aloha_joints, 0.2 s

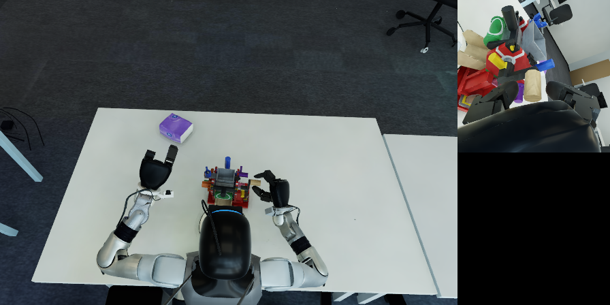R joints -15 -52 21 -17 -4 -4 -37, 321 -108 181, 52 81 -26, 51 -5 86, 35, tips -15 62 130, -16 105 127, -50 43 60. L joints -17 71 5 -31 40 16 14, 330 183 312, 90 -11 -42, 29 -55 78, 69, tips 13 42 126, 14 121 134, 45 40 55. Camera -152 3 1053, 56 -1 -83, 2 -100 3
[-0.303, 1.238, 0.092, -0.541, 0.689, 0.273, 0.244, 0.71, 0.013, 0.042, 0.126, 0.014, 0.121, 0.134, 0.045, 0.040, 0.055, -0.266, -0.911, 0.363, -0.302, -0.067, -0.069, -0.654, 0.37, -0.015, 0.062, 0.130, -0.016, 0.105, 0.127, -0.050, 0.043, 0.060]

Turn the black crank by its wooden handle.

[-0.303, 1.238, 0.092, -0.541, 0.689, 0.273, 0.244, 0.79, 0.013, 0.043, 0.126, 0.014, 0.121, 0.134, 0.045, 0.040, 0.055, -0.266, -0.911, 0.363, -0.302, -0.067, -0.069, -0.652, 0.44, -0.015, 0.062, 0.130, -0.016, 0.105, 0.127, -0.050, 0.043, 0.060]
